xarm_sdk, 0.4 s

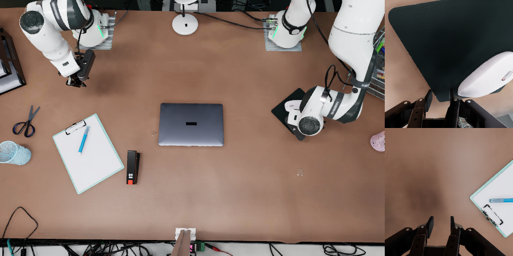R 350 -447 154, -1 0 -100, 98 -19 -1, 37. L 450 607 17, -41 49 -77, -84 -54 11, 37. Camera 858 28 1039, -31 0 -95, -1 100 0
right.set_servo_cartesian([350.3, -446.6, 153.6, -179.6, 0.0, 79.0])
right.set_gripper_position(351)
left.set_servo_cartesian([449.8, 606.9, 16.9, 171.9, 39.2, -62.5])
left.set_gripper_position(355)

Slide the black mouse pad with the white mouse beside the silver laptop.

right.set_servo_cartesian([350.3, -446.7, 153.7, -179.7, 0.1, 79.0])
right.set_gripper_position(359)
left.set_servo_cartesian([396.9, 560.9, 20.3, 169.8, 38.5, -56.9])
left.set_gripper_position(358)
